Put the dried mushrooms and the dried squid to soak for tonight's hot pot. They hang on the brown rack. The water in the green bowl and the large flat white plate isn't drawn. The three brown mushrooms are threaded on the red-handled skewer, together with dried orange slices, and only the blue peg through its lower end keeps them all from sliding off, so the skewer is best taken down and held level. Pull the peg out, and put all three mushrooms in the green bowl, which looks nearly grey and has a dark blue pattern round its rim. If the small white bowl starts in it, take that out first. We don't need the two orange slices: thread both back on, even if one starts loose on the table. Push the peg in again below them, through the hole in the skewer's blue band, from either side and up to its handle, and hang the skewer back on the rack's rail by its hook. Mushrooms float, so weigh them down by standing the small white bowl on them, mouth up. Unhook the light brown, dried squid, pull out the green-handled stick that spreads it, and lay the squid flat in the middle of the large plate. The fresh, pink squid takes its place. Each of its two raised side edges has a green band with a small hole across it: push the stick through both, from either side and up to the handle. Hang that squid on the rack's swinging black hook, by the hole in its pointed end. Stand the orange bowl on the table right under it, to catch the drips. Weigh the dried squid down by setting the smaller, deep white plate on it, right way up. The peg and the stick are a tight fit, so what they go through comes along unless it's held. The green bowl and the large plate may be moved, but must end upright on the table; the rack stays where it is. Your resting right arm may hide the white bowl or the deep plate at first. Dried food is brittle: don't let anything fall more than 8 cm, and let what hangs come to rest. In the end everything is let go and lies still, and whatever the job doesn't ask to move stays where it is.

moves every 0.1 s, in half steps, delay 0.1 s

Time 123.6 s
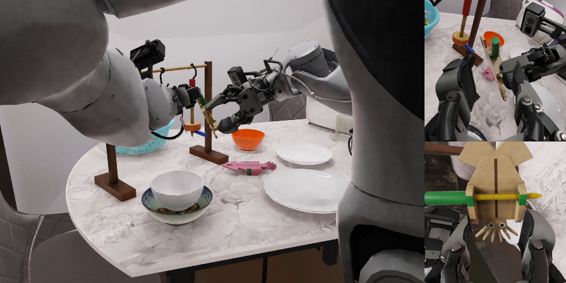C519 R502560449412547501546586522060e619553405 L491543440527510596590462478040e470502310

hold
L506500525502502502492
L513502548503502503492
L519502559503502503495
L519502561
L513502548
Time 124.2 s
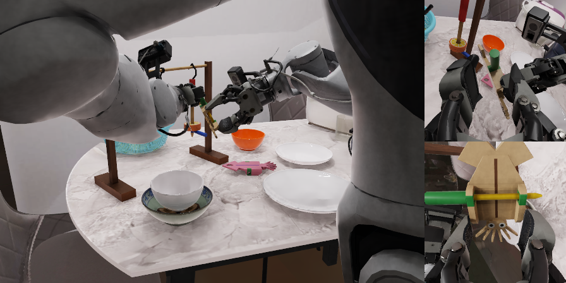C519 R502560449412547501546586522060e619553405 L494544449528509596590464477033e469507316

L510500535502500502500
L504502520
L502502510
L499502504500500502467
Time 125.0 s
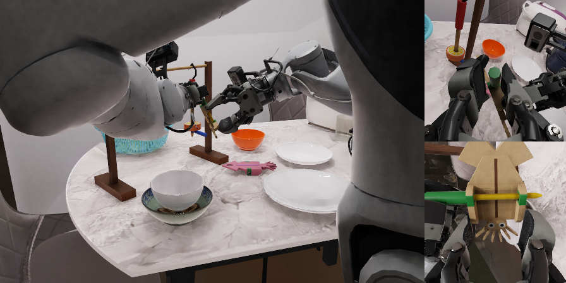C519 R502560449412547501546586522060e619553405 L495544456528508596591465476014e469511321

L500500500498500500488
L495488495
L488476492
L484468493
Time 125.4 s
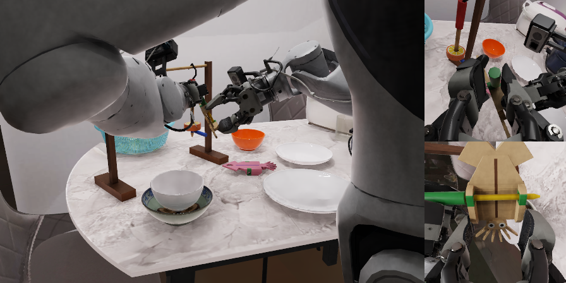C519 R502560449412547500546586522060e619553405 L495543455528508596591465476014e469510321

L486468493
L484462491
L481456488
L477448487
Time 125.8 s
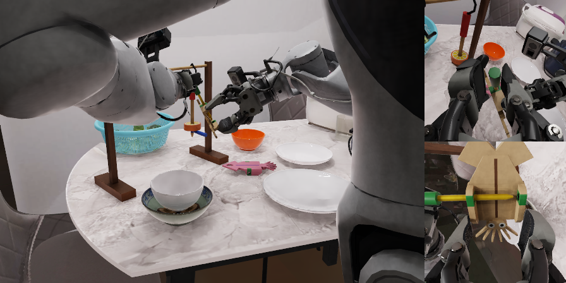C519 R502560449412547500546586522060e619553405 L491536454528508596591465477014e468506318

L477446487e499480476
L477444487e501480477
L476444485
L486468491
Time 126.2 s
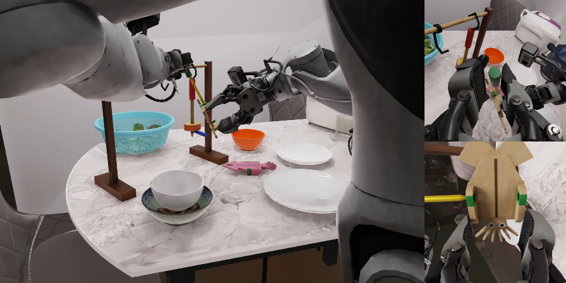C519 R502560450412547501546586522060e619553405 L487526451528508596591465476014e468502314

L496486499
hold
hold
R514506497505492497490 L502490502
R525512494510484492490 L505482505
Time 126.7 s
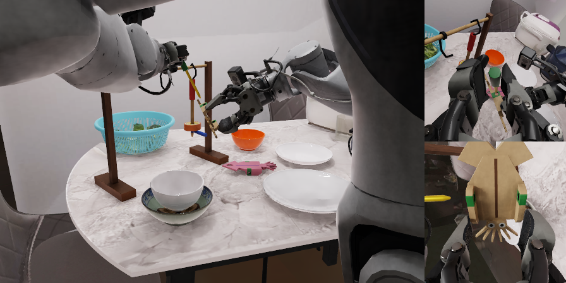C519 R503560449412547500546586523060e619553406 L485523450528508596591465476014e467500312

R540518497515476486490 L501486504
R547520498521472485490 L500494502
R551522501523472485490
R551524497521472483490
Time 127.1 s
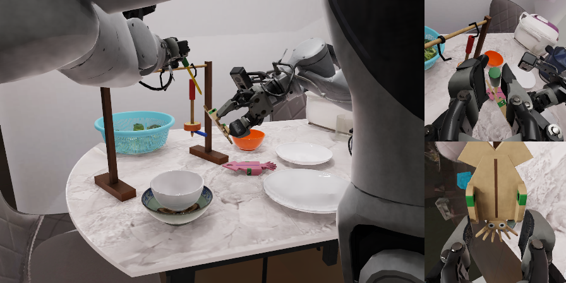C519 R511563448417555491548578540060e626554415 L486521451528508596591465476014e467499313

R551524497523472483490
R551524497523470485490
R551524497521470485490
R551524497521470483490e544480572
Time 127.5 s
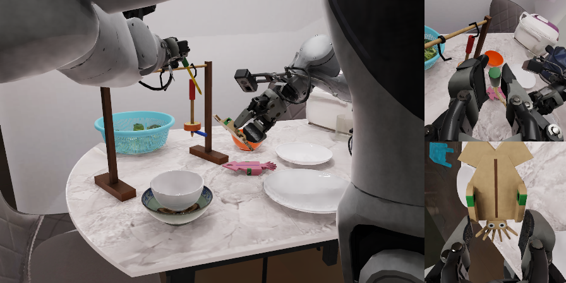C519 R521568447427566483545565561060e633552425 L486521451528509596591465476014e467499313

R551522497521470483490e546476578
R555524500523470483490
R553524499523470483490
R553524497523470483490e535466566
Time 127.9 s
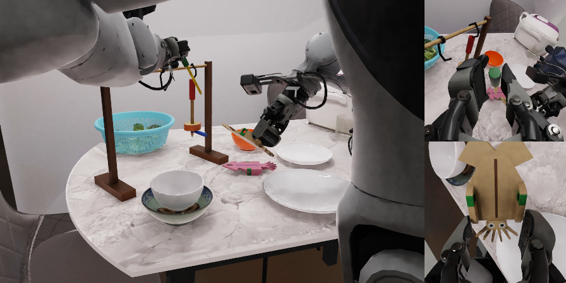C519 R531573446439577479536550579060e641548438 L486521451528508596591465476014e467499313

R551522497521472485490e536460572
R553524499523470483490
R553524497523470483490
R551522497521470485490e520458555
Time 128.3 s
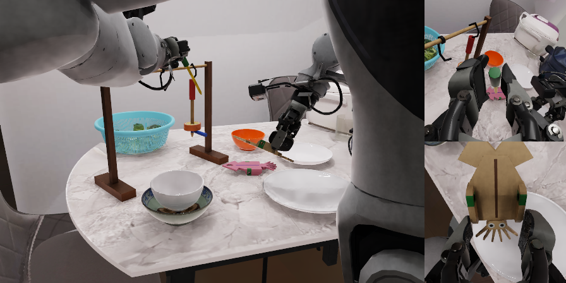C519 R541578445453586480523533591060e647542449 L486521451528508596591465476014e467499313

R553524497521470483490e521454559
R556524502523470483490
R553522497521470483490
R552522495521470483490e506464538
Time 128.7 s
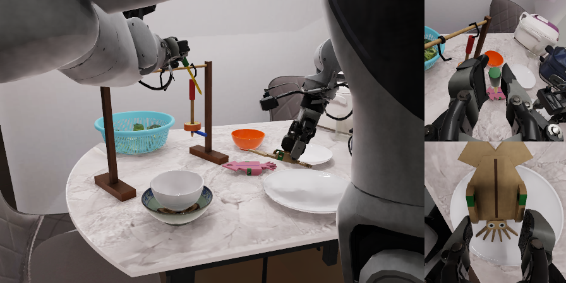C519 R550582444465592484507519598060e649535457 L486521451528508596591465476013e467499313

R550522495521470485490e505462542
R551522501523470485490
R551524497521472483490
R548524494519472484490
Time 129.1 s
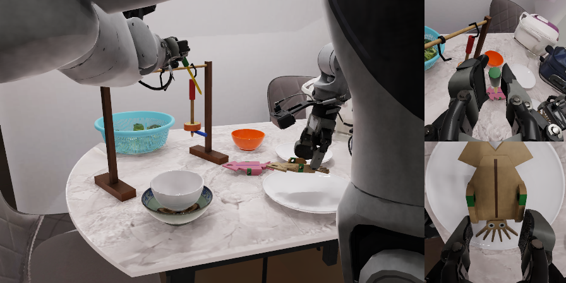C519 R562587443480598495485502599060e651529464 L486521451528508596591465476013e467499313

R533534493512480489490e496480521
R519538494505490495490e495480524
R515534505505494495490
R509522504503496497490
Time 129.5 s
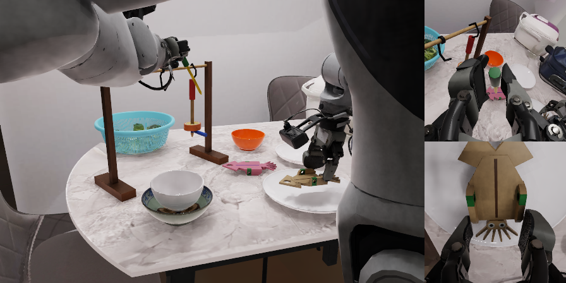C519 R568593442487599500473496596060e650527467 L486521451528508596591465476013e467499313

R504520501
R502520500e492492512
R504520499e491490514
R503514503
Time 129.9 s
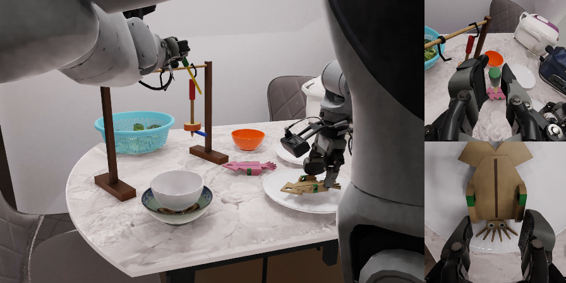C519 R568597442487599501472496596060e650526467 L486521451528508596591465476013e467499313

R503514503
R502516502
R502516500
R502512498e488494511
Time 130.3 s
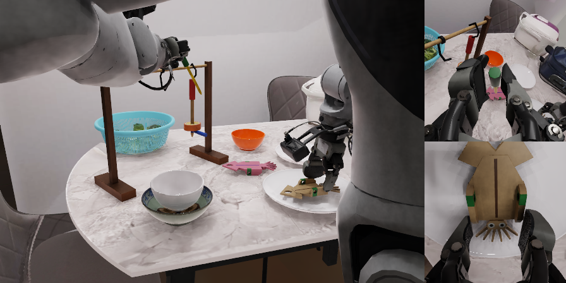C519 R568599443487599501472495596060e649526468 L486521451528508596591465476013e467499313

R500506498e488492513
R501500504
hold
hold
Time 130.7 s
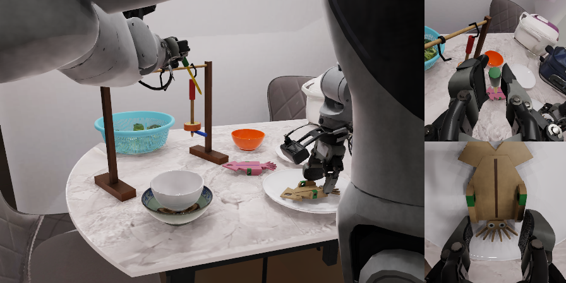C519 R568601442487599501472495596060e648525469 L486521451528508596591465476013e467499313

hold
hold
R500500500500500498515
R500500500500500500515
R498500500500500500512
